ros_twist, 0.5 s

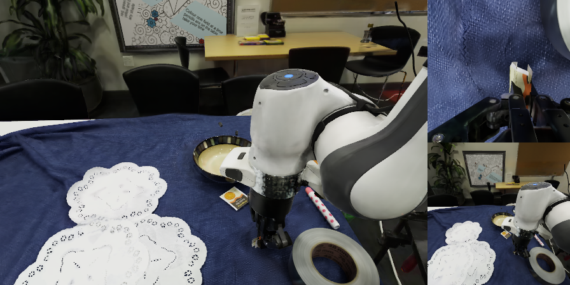R 502 47 32, -1 -1 -100, -59 81 0, 10. Camera 502 354 479, 27 -78 -56, -95 -32 -2

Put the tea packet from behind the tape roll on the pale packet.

twist: {linear: {x: 0.011, y: -0.073, z: 0.138}, angular: {x: 0.00, y: 0.00, z: 0.00}}
gripper: {position: 0.000}
